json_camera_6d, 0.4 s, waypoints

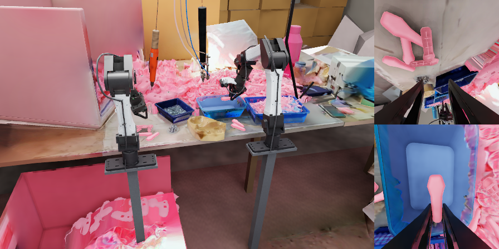R 241 -150 1533, -34 76 56, -21 -64 74, 21. L -207 -53 1358, 30 62 72, -28 -67 69, 46. Camera 727, 0 -87 -50
{"right": {"position": [0.241, -0.150, 1.533], "rotation": [-0.917, -0.138, -0.374, -0.206, -0.640, 0.741], "gripper": 0.021}, "left": {"position": [-0.207, -0.053, 1.358], "rotation": [-0.912, 0.408, 0.029, -0.276, -0.666, 0.693], "gripper": 0.046}}

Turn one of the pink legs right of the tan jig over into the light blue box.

{"right": {"position": [0.246, -0.118, 1.547], "rotation": [-0.926, -0.149, -0.348, -0.209, -0.564, 0.799], "gripper": 0.000}, "left": {"position": [-0.257, -0.036, 1.350], "rotation": [-0.944, 0.322, -0.066, -0.260, -0.608, 0.750], "gripper": 0.034}}
